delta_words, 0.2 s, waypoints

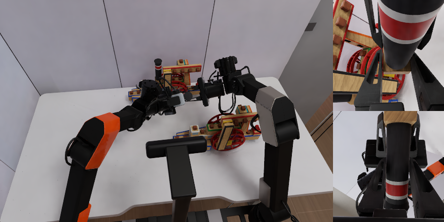R 68 643 582, -93 37 3, 25 68 -69, 27. L 55 678 612, 70 35 62, 26 69 -68, 31. Camera 830, 0 78 62, 100 0 0

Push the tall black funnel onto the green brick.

R close 27 L close 31
